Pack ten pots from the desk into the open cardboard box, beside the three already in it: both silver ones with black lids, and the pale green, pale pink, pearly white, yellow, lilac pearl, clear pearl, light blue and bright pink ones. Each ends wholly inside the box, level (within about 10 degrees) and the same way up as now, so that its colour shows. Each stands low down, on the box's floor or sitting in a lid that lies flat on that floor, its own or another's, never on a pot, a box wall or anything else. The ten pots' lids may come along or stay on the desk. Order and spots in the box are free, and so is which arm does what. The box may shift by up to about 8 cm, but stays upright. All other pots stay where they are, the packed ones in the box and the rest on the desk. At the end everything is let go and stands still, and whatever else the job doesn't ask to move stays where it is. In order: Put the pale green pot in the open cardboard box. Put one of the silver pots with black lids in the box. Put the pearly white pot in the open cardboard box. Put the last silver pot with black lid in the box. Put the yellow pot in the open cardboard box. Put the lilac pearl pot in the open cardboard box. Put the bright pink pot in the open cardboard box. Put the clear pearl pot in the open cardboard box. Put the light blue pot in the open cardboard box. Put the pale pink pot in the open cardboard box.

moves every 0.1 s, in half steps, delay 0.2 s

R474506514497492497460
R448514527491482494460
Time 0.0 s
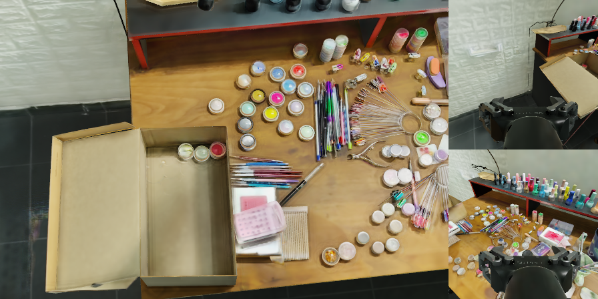C571 R654733332450559564579500561102e653702206 L362734279522559578596501472102e410703160

R458512523493486494460e523460526
R458512521493486494476e521454525
R449518525490482489488
R432514535490478489500
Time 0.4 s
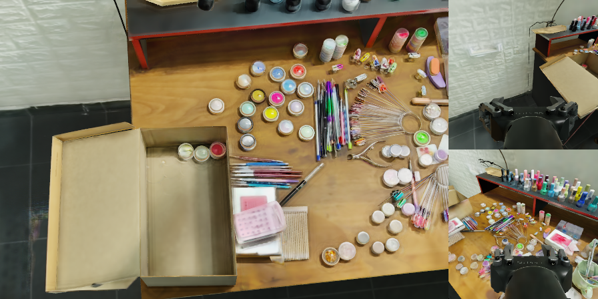C571 R644736337447565555571500570052e656697213 L362734279522559578596501472102e410703160

R460512519495488495500
R462514520495488495500
R450516527492482492500e518462554
R434516536491478488500e520456571
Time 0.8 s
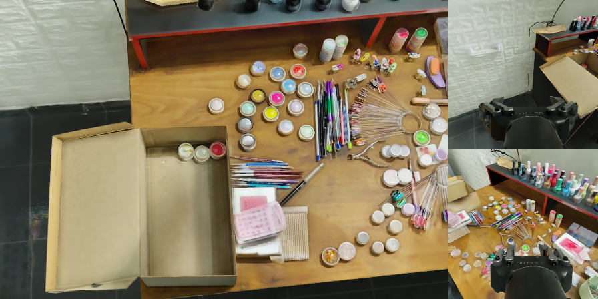C571 R635739342444570545563500578050e660691222 L362734279522559578596501472102e410703160

R462510520496486493500
R463512518496488493500
R452516528494484490500
R432516535492478490500
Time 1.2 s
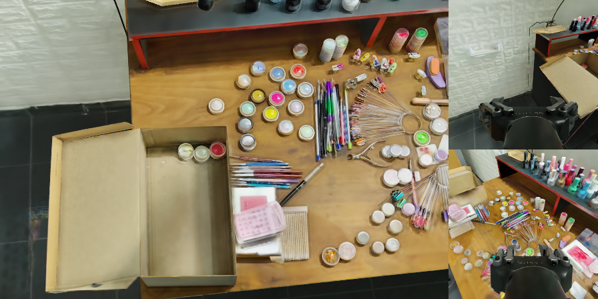C571 R625741347444575536554500584050e662686232 L362734279522559578596501472102e410703160

R460512519496486493500
R465514518496488493500
R453518526494484490500
R434518534493478488500
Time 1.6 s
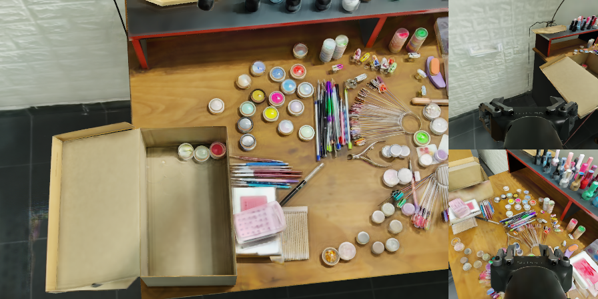C571 R617743352445578528545500589050e663684243 L362734279522559578596501472102e410703160

R464512520496488493500
R464512520496488493500
R454516528495484488500
R434518534495478486500
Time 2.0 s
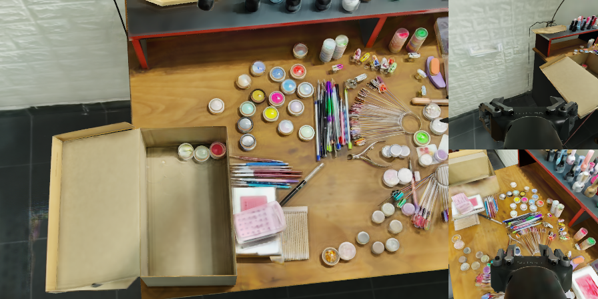C571 R608746357447583520535500594050e662681256 L362734279522559578596501472102e410703160

R462512520497488493500
R465514518497488493500
R454516528496484489500
R433516533497478487500
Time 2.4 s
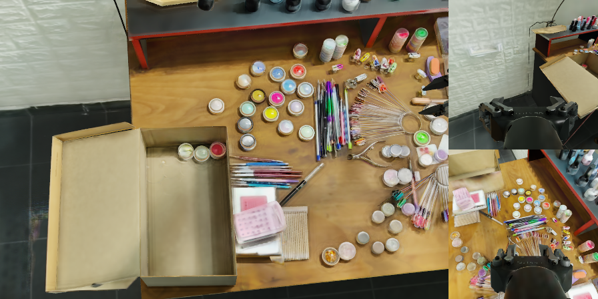C571 R599748363451587512525500597050e658678269 L362734279522559578596501472102e410703160

R460510519498488491500
R465514518498488491500
R456518529498484489500
R434518534499478487500
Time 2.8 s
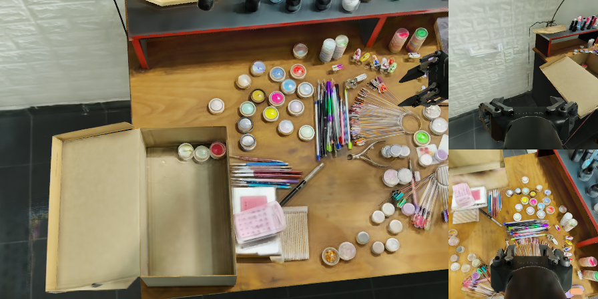C571 R587751369458591505512500599050e652675283 L362734279522559578596501472102e410703160

R462510520500486492500
R462510520500486492500
R456516529499484487500e448474562
R439516531499480487500e436470571
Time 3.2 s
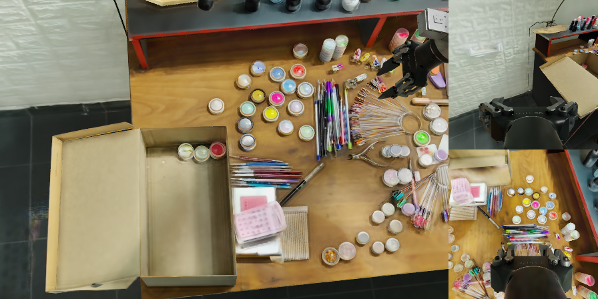C571 R580753373463593501502500600050e645673294 L362734279522559578596501472102e410703160

R463508524502488492500
R473506520501490494500
R473508518501490494500
R470508515499490494500
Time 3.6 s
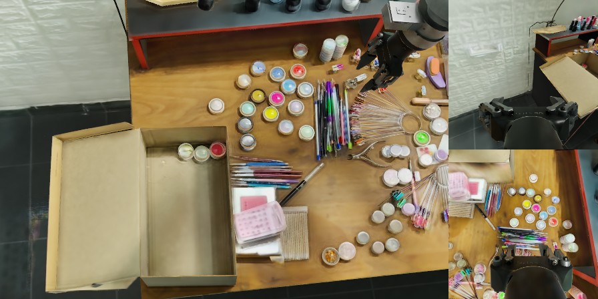C571 R571756378469595497492500600050e636669303 L362734279522559578596501472102e410703160

R478508513499492494500e467482525
R483508512501494496500e471480520
R487502511503494497500
R489500510
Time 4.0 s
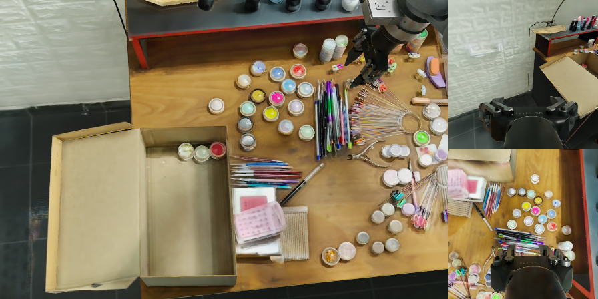C571 R565757380473596495486501599050e630668308 L362734279522559578596501472102e410703160

R490500508500496498500
R490502508
R490504506500496498500
R491506504500494498500e479482511
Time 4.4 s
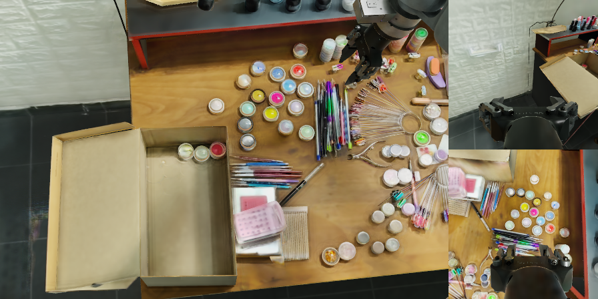C571 R563757382475597496483500599050e627666311 L362734279522559578596501472102e410703160

R495504503e484482508
R501498504
R499498504
R500498502
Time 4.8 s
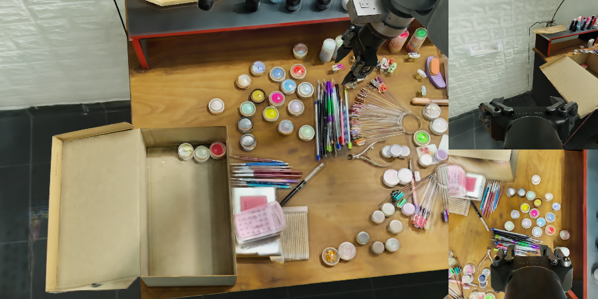C571 R562758382476597495481500598050e625664312 L362734279522559578596501472102e410703160

hold
R484514480
R471528458
R477524460
R481532460
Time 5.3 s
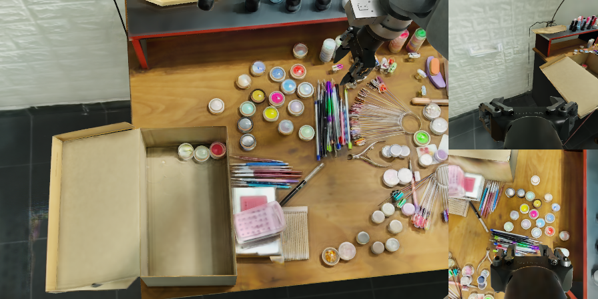C571 R559761378475597496481499598050e626665311 L362734279522559578596501472102e410703160

R477542460
R470552446
R473558450
R479562458
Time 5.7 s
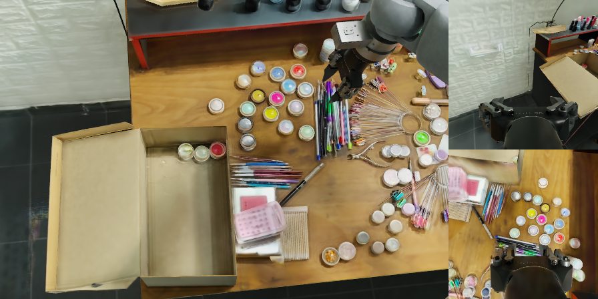C571 R553769371475597496481499598050e627667311 L362734279522559578596501472102e410703160

R484562463e494514507
R489540475e492504506
R495534485
R496534493
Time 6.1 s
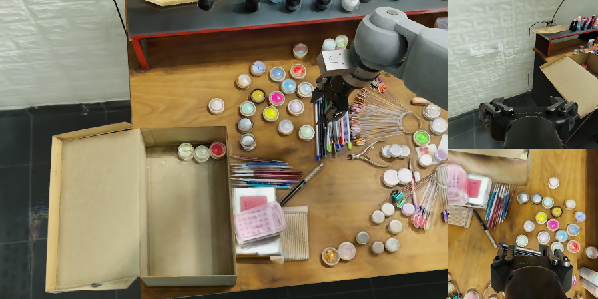C571 R550778365475597495481500598050e627670311 L362734279522559578596501472102e410703160

R498538489
R498530491
R499524496
R499520496
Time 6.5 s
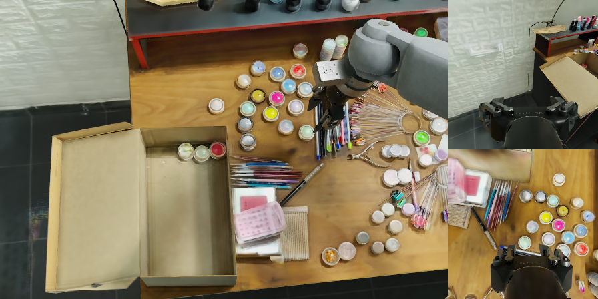C571 R550785364475597495481500598050e626672312 L362734279522559578596501472102e410703160

R499516496
R499514496e490496506
R497514497e490494508
R500512500
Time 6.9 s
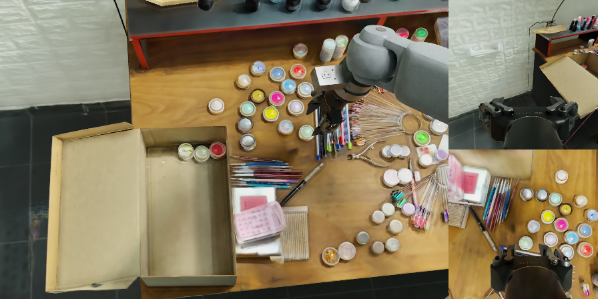C571 R549788363475597495481500598050e625673313 L362734279522559578596501472102e410703160

R498510500
R499508498
R499504498
R500502498
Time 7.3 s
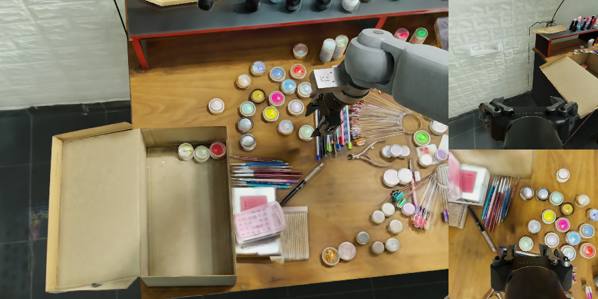C571 R549789364476597495481500598050e625673313 L362734279522559578596501472102e410703160

hold
R499514498
R499524498
R499528496
R501518496
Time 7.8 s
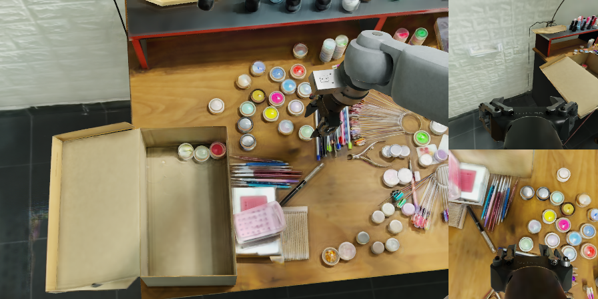C571 R549792363475597495481500598050e624674314 L362734279522559578596501472102e410703160

R500514498
R500514500e488494507
R500514498e486492509
R502512500
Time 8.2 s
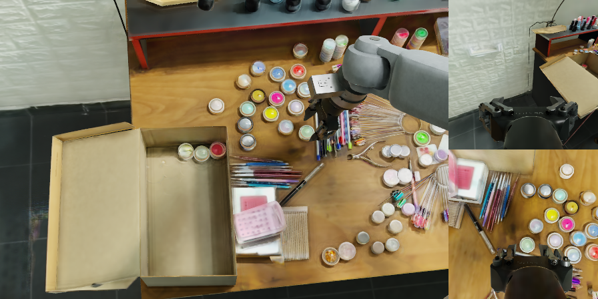C571 R549795363475597495481500598050e623675315 L362734279522559578596501472102e410703160

R501510504
R500512500
R500510498
R500504498
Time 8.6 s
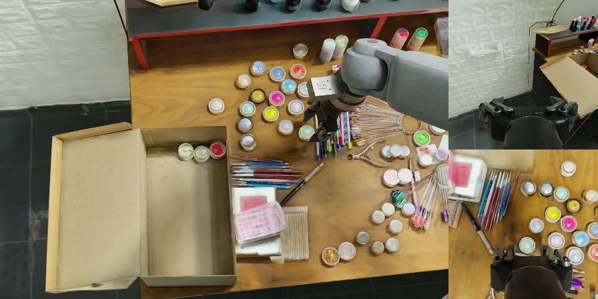C571 R549797363476597495481500598050e622674315 L362734279522559578596501472102e410703160

hold
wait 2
R500500500500500498494
R500500500500500498494
R500500500500502500488
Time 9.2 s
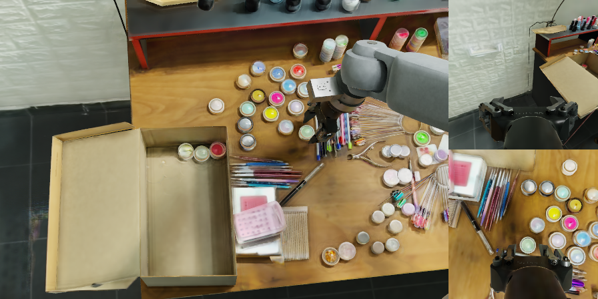C571 R549797363476597495481500598047e622675315 L362734279522559578596501472102e410703160

R501500502500502500488
R502500500498500500488
R500500500500500500488
R498500500500500500488
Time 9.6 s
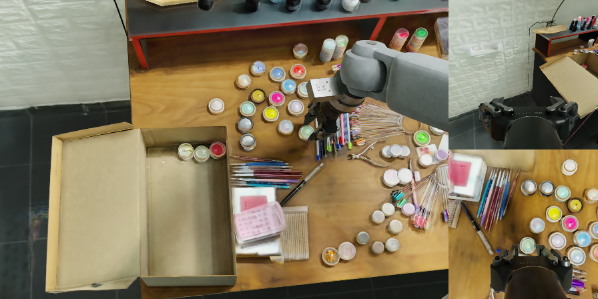C571 R549797363476597495481501598035e622675315 L362734279522559578596501472102e410703160

R499500498500500500488
R500500500500500500494
R500500500500500500494
R500480500500500500494
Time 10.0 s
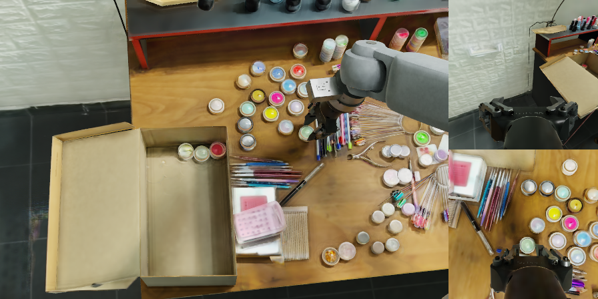C571 R549797363476597495481500598034e622674315 L362734279522559578596501472102e410703160

R500462500500500500504
R491434502
R484418498500496500500
R463412491502494500500
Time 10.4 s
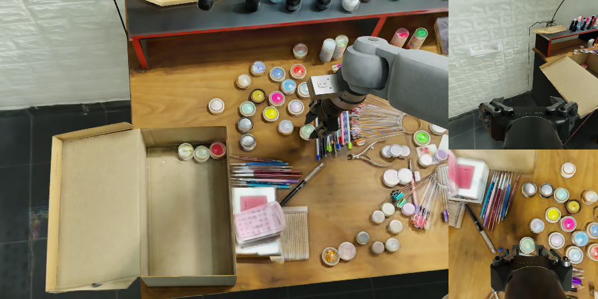C571 R549791362476597494481501598034e622671315 L362734279522559578596501472102e410703160

R451416489502494500500
R434428476500490502500
R427436477502490500500
R455464483500494500500e475470509
